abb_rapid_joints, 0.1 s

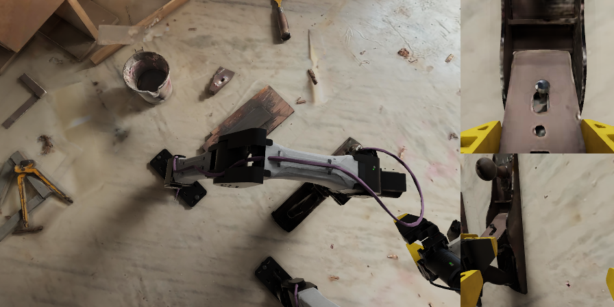R joints -30 96 84 -79 -34 -23, 300 -296 169, 25 50 -83, -5 -85 -53, 94. L joints -51 124 109 -70 -7 -48, 292 -97 88, 14 2 -99, -3 -100 -2, 59. Camera 36 35 820, 16 16 -97, 71 -71 0
T_ROB_R: MoveAbsJ [-29.8,96.2,83.5,-79.3,-34.2,-23.5], vmax, fine, tool0;
T_ROB_R: g_MoveTo 93.6;
T_ROB_L: MoveAbsJ [-50.5,123.6,108.6,-70.3,-6.9,-48.4], vmax, fine, tool0;
T_ROB_L: g_MoveTo 58.9;

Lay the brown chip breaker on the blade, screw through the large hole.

T_ROB_R: g_MoveTo 94.4;
T_ROB_L: MoveAbsJ [-50.6,123.7,107.7,-69.6,-6.7,-48.5], vmax, fine, tool0;
T_ROB_L: g_MoveTo 75.6;
